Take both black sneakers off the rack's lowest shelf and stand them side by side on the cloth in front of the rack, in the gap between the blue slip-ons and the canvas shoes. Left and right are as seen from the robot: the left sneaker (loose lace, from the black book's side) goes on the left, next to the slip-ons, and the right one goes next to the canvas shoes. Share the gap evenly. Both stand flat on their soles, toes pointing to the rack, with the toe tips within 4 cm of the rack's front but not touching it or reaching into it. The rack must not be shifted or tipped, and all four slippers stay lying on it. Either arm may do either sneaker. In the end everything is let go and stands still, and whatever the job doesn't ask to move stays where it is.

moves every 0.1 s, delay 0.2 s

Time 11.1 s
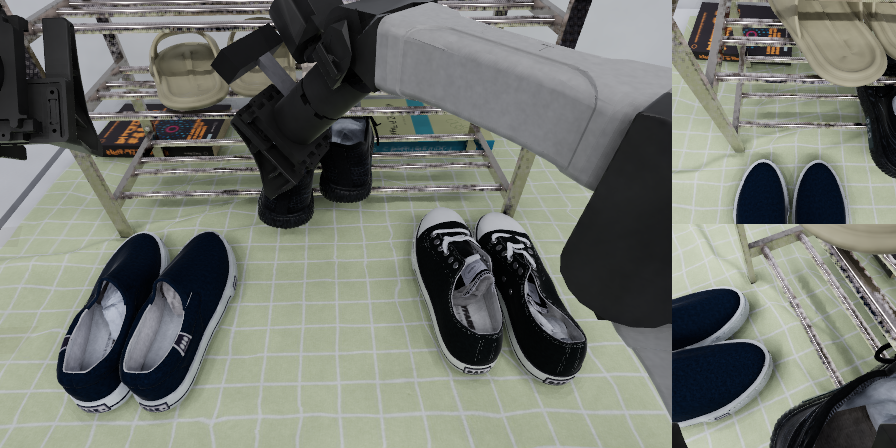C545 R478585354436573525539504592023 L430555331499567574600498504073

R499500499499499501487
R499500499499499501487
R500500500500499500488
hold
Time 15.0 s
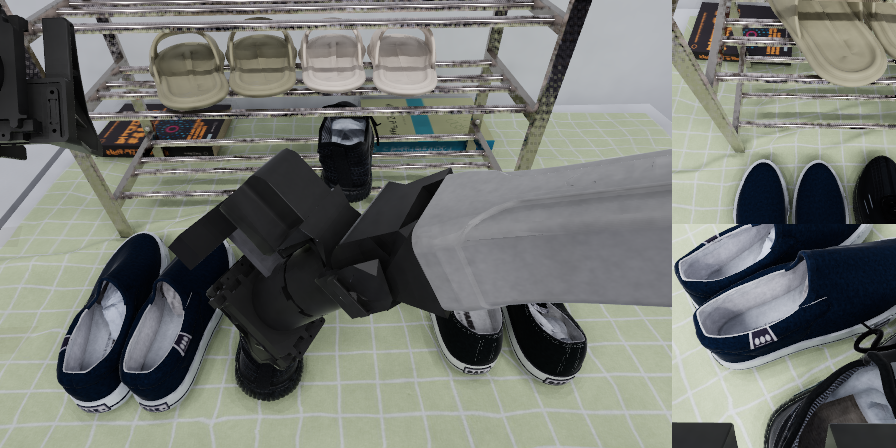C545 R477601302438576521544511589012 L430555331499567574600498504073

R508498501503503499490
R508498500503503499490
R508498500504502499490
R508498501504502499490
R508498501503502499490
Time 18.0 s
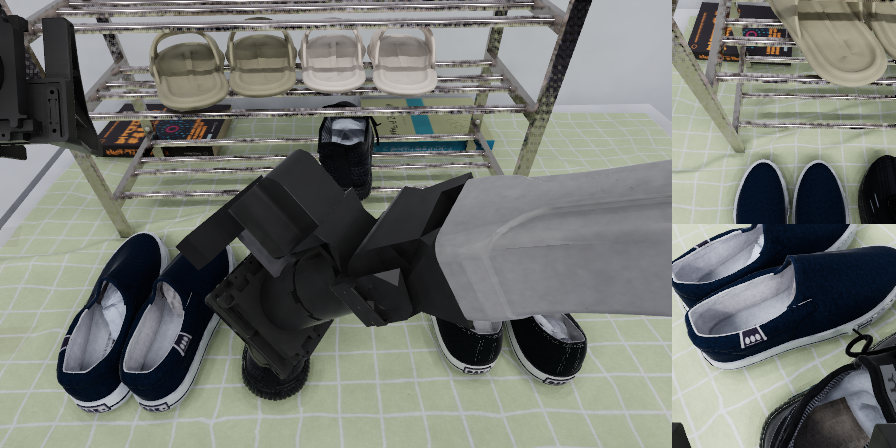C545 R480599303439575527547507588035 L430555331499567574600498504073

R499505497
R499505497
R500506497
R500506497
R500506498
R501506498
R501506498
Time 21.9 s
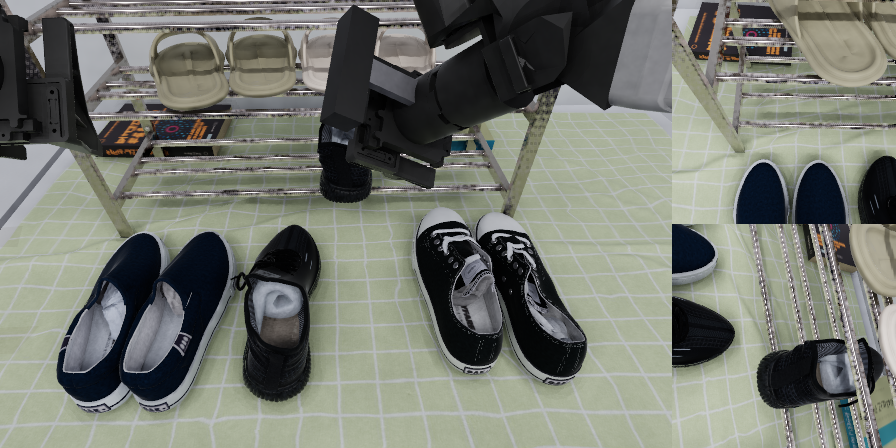C545 R514569350452567557516443580058 L430555331499567574600498504073

R494487512505500501500
R494487513505500501500
R494487512505500501500
R495485510505500501500
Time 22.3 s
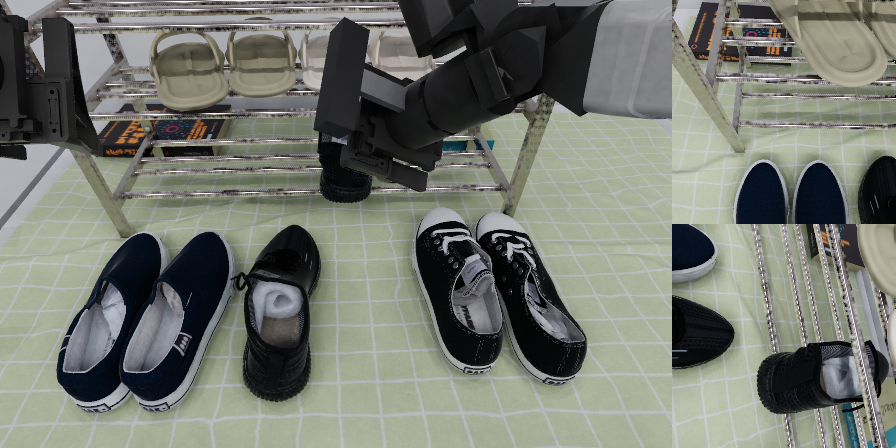C545 R513571351452567557515443581058 L430555331499567574600498504073

R497483508505500501500
R498482508505500501500
R498481508505500501500
R499485506504500501500
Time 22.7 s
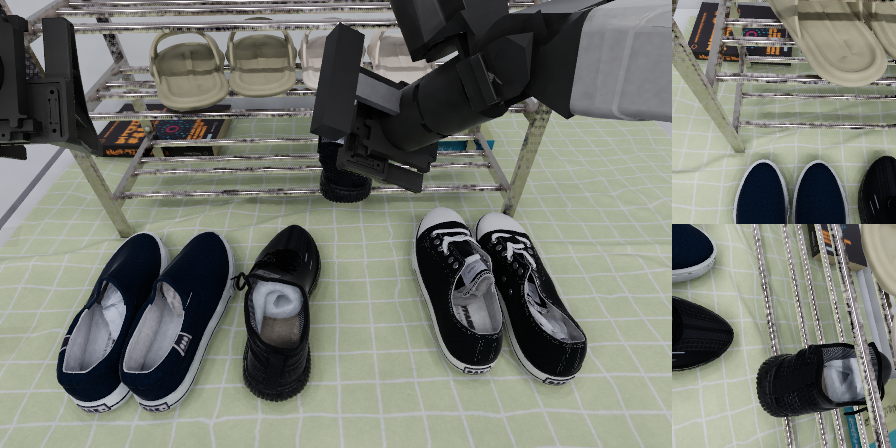C545 R512571352452567557515442580058 L430555331499567574600498504073

R500493503
hold
hold
hold
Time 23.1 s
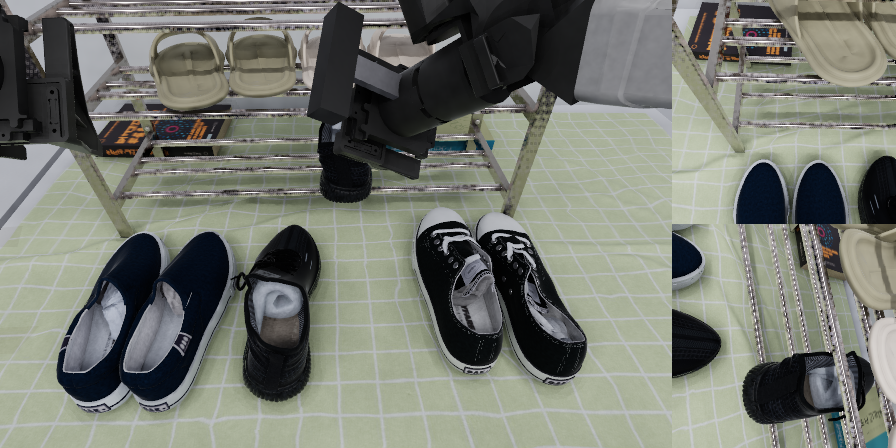C545 R511568354451564559515440579058 L430555331499567574600498504073

R497502505
R495505509
R491510515
R489515518
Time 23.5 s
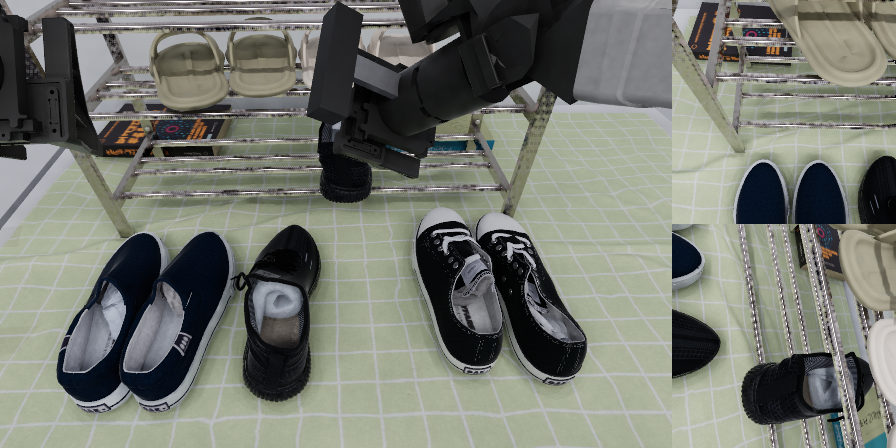C545 R511568355451564559516440578058 L430555331499567574600498504073

R487518519
R487518519
R489516516
R490514514
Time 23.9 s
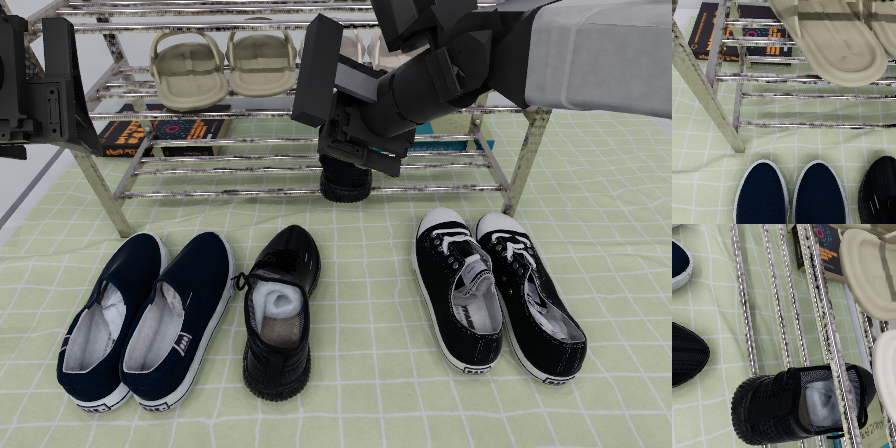C545 R506573361451564559515440578058 L430555331499567574600498504073

R491513512
R491512512
R492513511
R492513510
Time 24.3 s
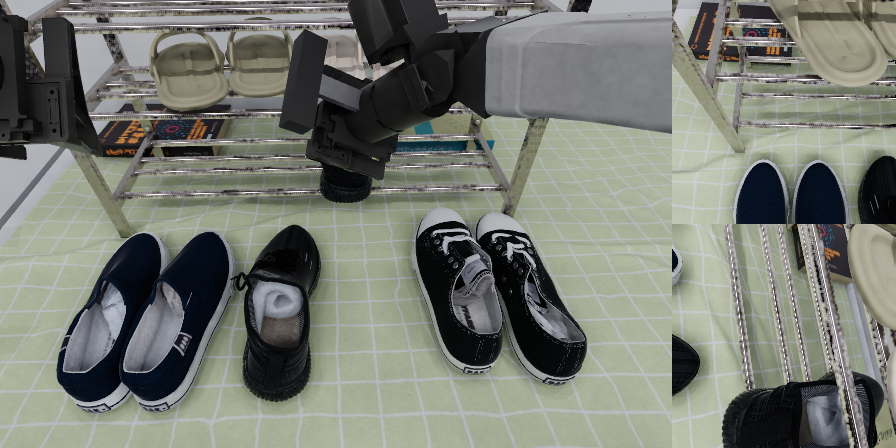C545 R503577365451564559515440578058 L430555331499567574600498504073

R493515508
R494515506
R497512504
R498511503
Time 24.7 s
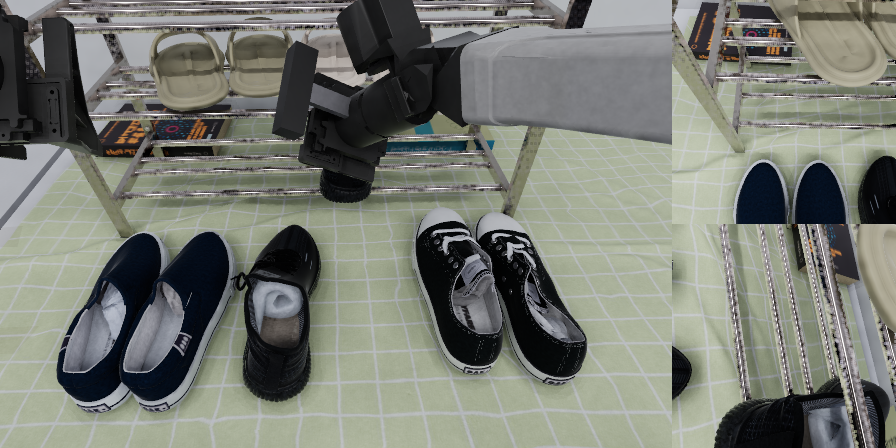C545 R501581368451564559515440578058 L430555331499567574600498504073

R498510503
R497511503
R498511502
R498511503
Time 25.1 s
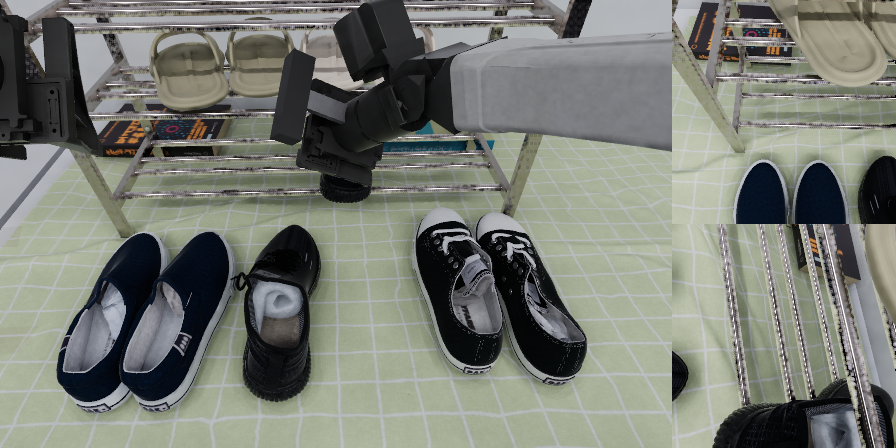C545 R500583369451564559516439578058 L430555331499567574600498504073

R497509505
R497508504
R497506503
R499504501
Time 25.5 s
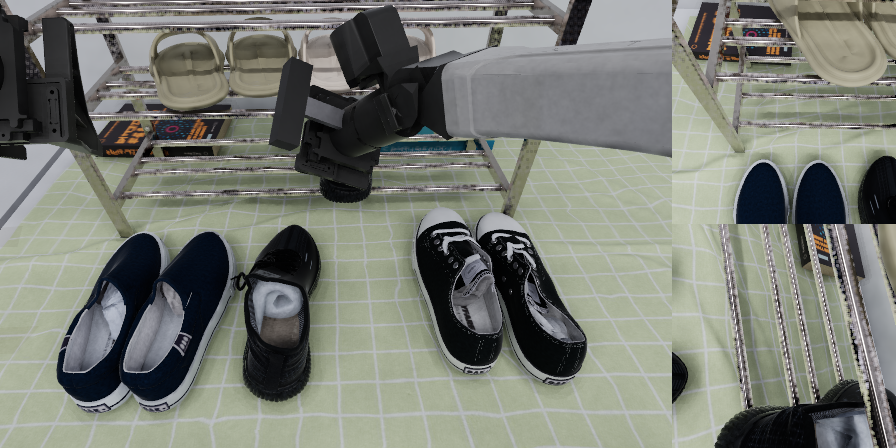C545 R499586370451564559515440578058 L430555331499567574600498504073

R499503501
R500503501
R500503501
R500503501
R500502500
hold
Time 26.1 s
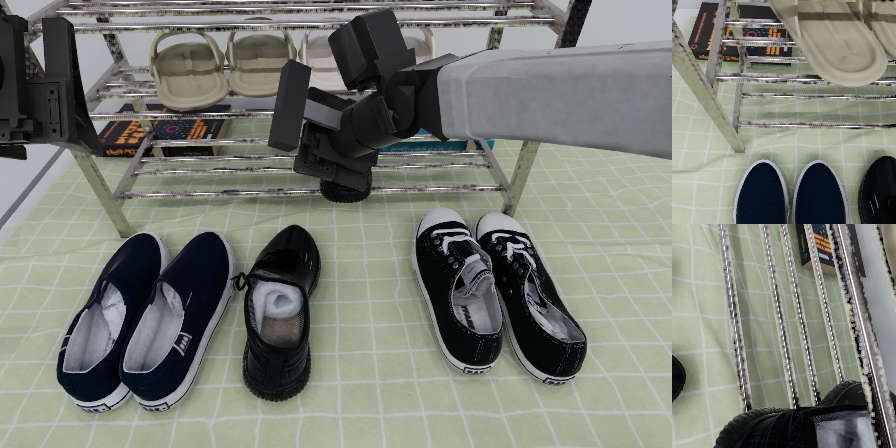C545 R499586371451564559515440578058 L430555331499567574600498504073

hold
hold
R499503494495500501500
R499505489490500503500
R499503483486500504500
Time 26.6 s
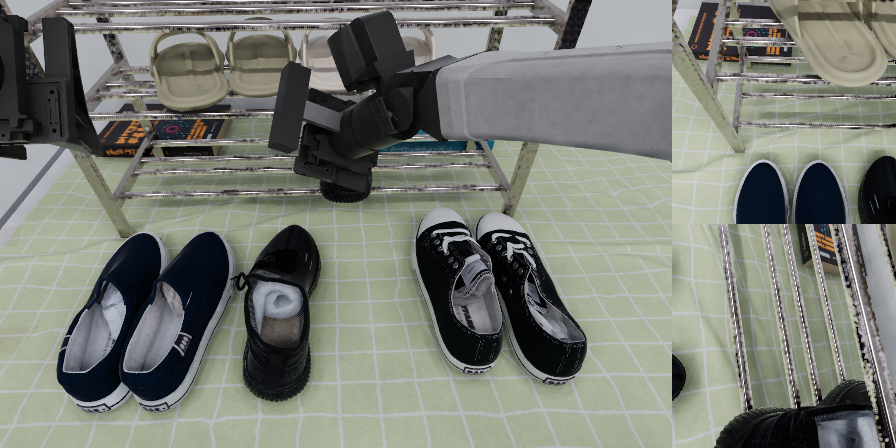C545 R499587371452565559515440579058 L430555331499567574600498504073

R496501479484500506500
R494497477483499507492
R494497475481499508492
R494497474480499508494
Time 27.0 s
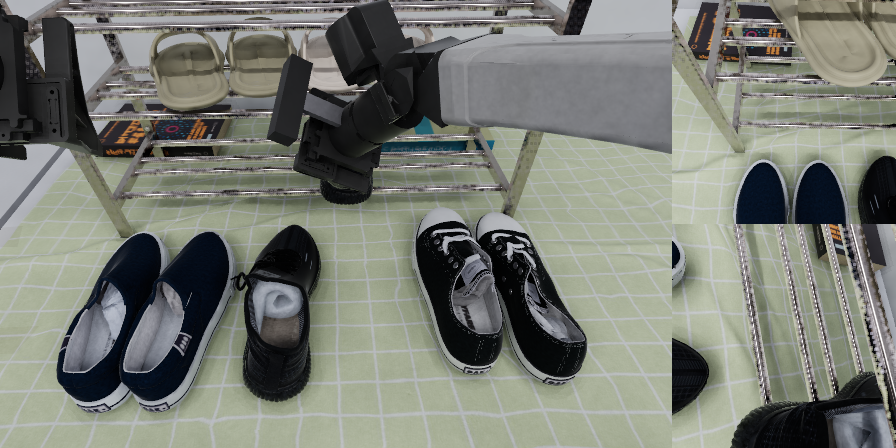C545 R500586366452571551518451585053 L430555331499567574600498504073

R494499474480500508500
R494499478480500508494
R493501479480499508500
R493502489481501510494
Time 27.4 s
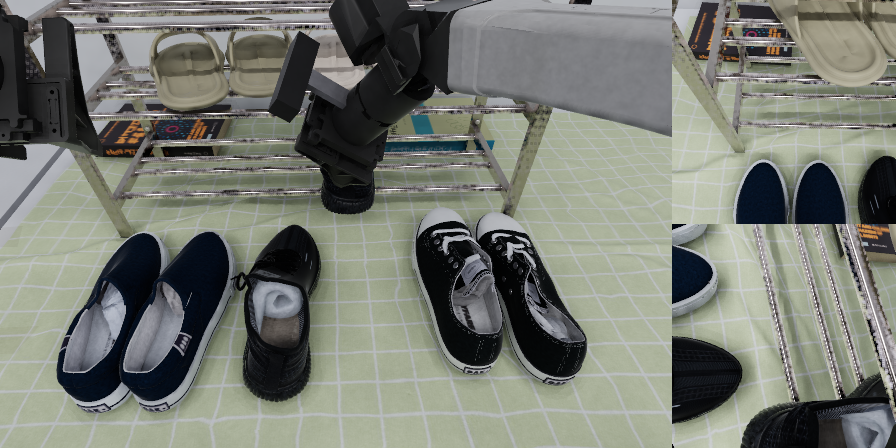C545 R500583360449577538521468592046 L430555331499567574600498504073

R493502495481502511500
R494503497485502510500
R491506495487501509500
R490506493489501507500
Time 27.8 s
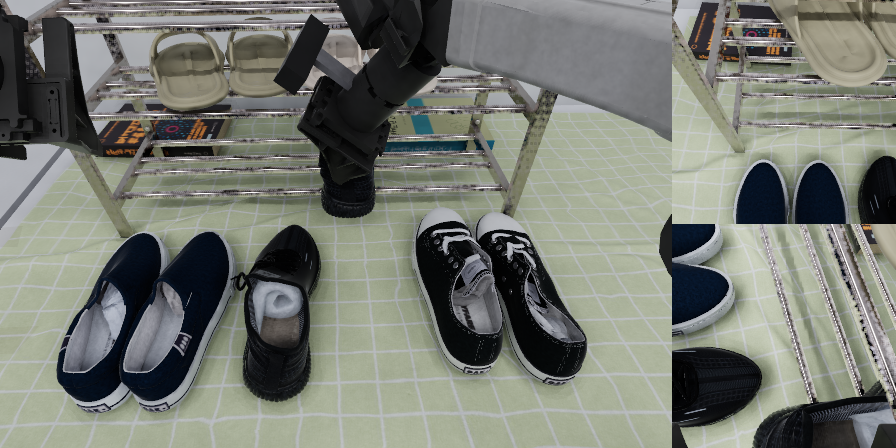C545 R499583360444578529526484595039 L430555331499567574600498504073

R489505494489501507500
R490506495490501507500
R492506494490501506500
R495505494492500504500
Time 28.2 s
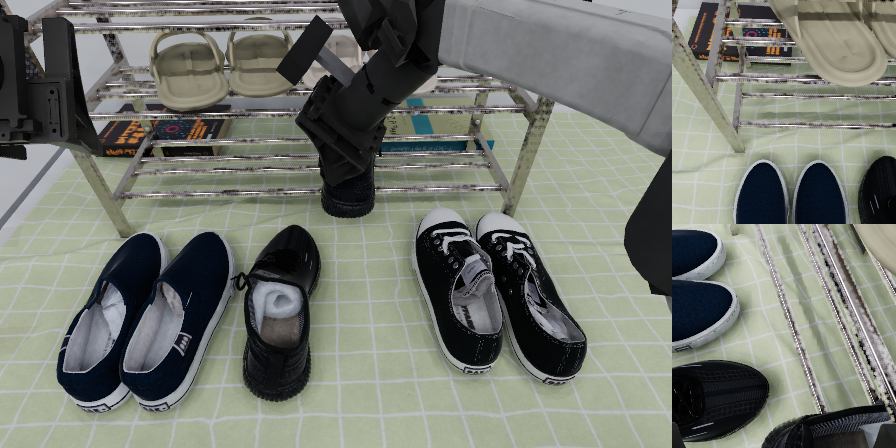C545 R497584360441577524529492595039 L430555331499567574600498504073

R496503493494500503500
R497502493495499503500
R498502493496499502500
R498502493496499502500
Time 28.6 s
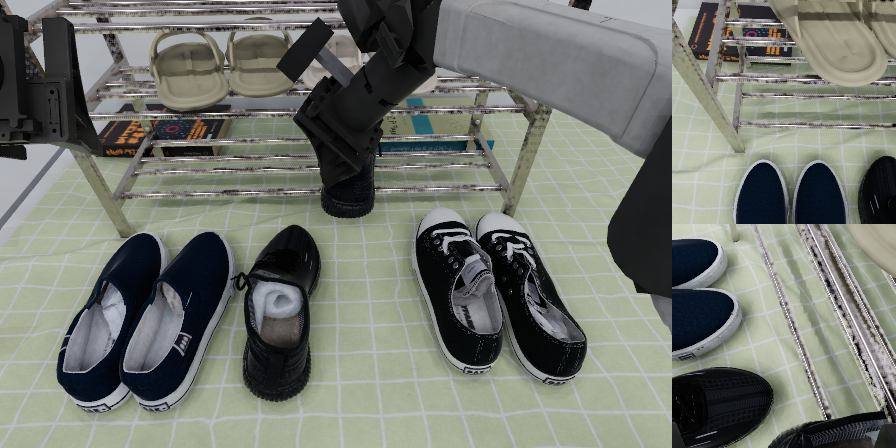C545 R496585361439576523530496595039 L430555331499567574600498504073

R498502493496499502500
R499502494497499501500
R499503495
R500503497
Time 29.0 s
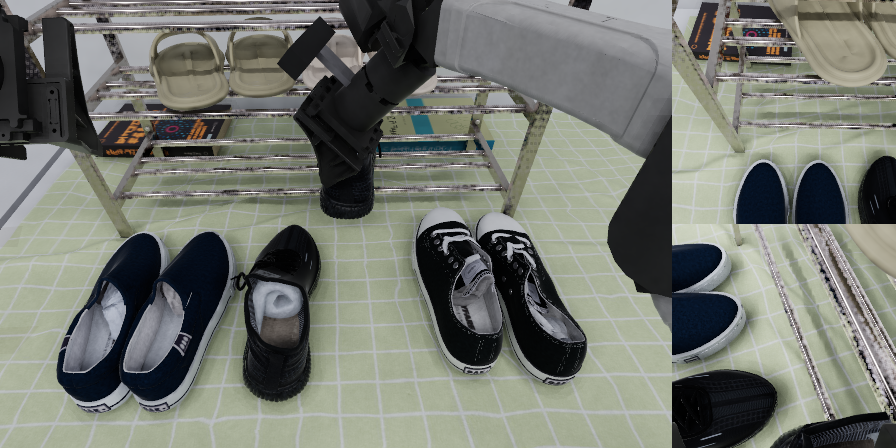C545 R496585360438576521530498595039 L430555331499567574600498504073

R501503498
R502503498
R502503499
R501503499
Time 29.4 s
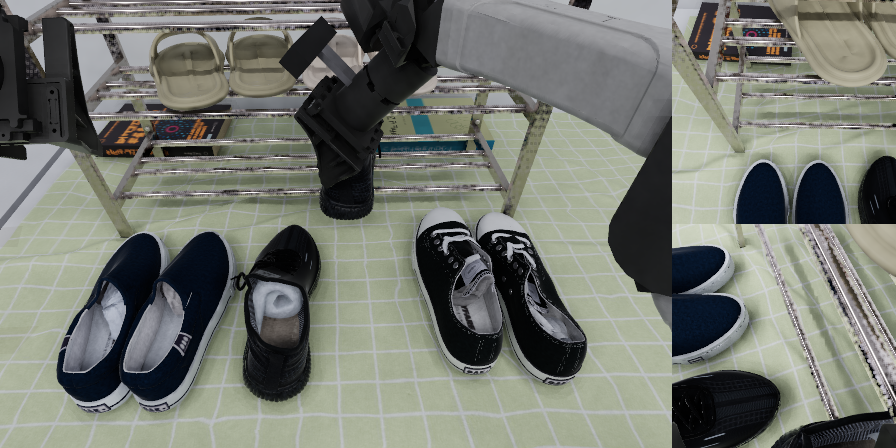C545 R496585360437575520530499595039 L430555331499567574600498504073

R501502499
R501502499
R501502499
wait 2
R501499501500500500461
R501500501500500500461
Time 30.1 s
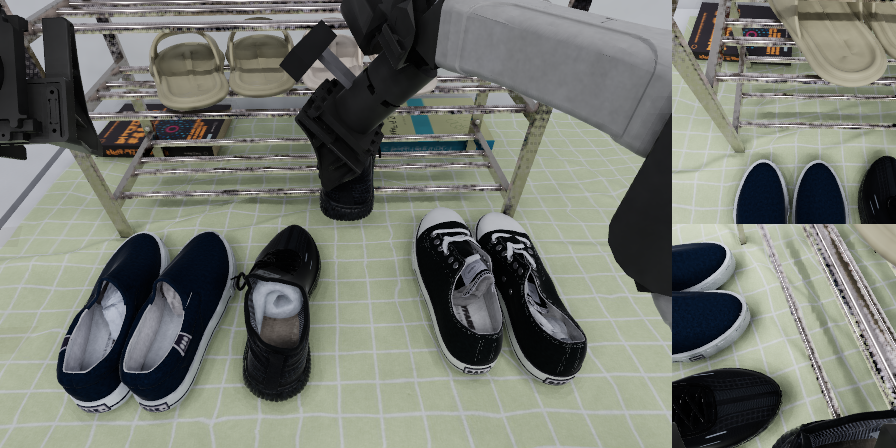C545 R496586359438576519530500595039 L430555331499567574600498504073

R500499501501500500476
R499499502501500500489
R500499502501500500489
R500498502501500500489
